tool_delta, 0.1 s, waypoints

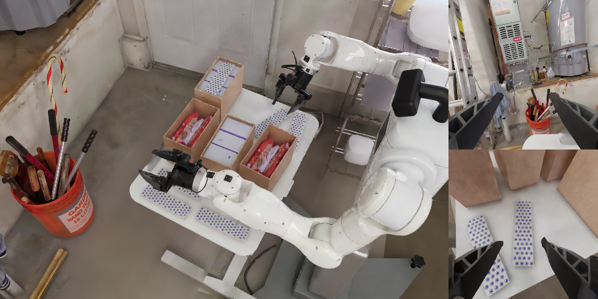R 219 1154 1004, -45 81 -38, -65 -1 76, 67. L -223 1010 660, -92 1 39, 38 17 91, 84. Camera 1211, 0 82 57, 100 0 0

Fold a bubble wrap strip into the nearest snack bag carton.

R500500515500500501499
